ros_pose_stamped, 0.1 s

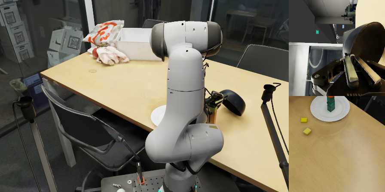R 413 -338 139, 38 -92 9, 3 -8 -100, 9. Camera -515 197 842, 81 -11 -57, -13 -99 -1
pose: {position: {x: 0.4128, y: -0.3383, z: 0.1391}, orientation: {x: -0.132, y: 0.662, z: -0.723, w: 0.144}}
gripper: {position: 0.0093}

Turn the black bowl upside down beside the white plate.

pose: {position: {x: 0.4113, y: -0.3330, z: 0.1318}, orientation: {x: -0.135, y: 0.675, z: -0.711, w: 0.141}}
gripper: {position: 0.0151}
